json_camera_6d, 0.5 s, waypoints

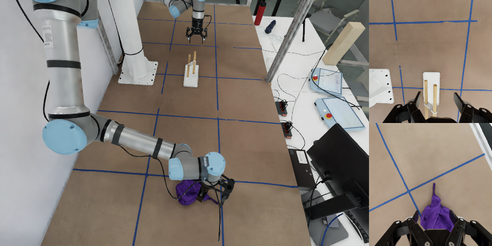R 98 310 894, -1 57 82, -50 71 -50, 87. L 84 -583 1386, -3 70 71, 100 7 -4, 87. Camera 1004, 1 -57 -82
{"right": {"position": [0.098, 0.310, 0.894], "rotation": [0.864, 0.420, -0.277, -0.503, 0.708, -0.496], "gripper": 0.087}, "left": {"position": [0.084, -0.583, 1.386], "rotation": [0.076, -0.710, 0.700, 0.997, 0.072, -0.035], "gripper": 0.087}}

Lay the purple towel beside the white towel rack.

{"right": {"position": [0.091, 0.360, 0.953], "rotation": [0.874, 0.407, -0.266, -0.486, 0.718, -0.498], "gripper": 0.087}, "left": {"position": [0.085, -0.583, 1.386], "rotation": [0.076, -0.710, 0.700, 0.997, 0.071, -0.036], "gripper": 0.088}}
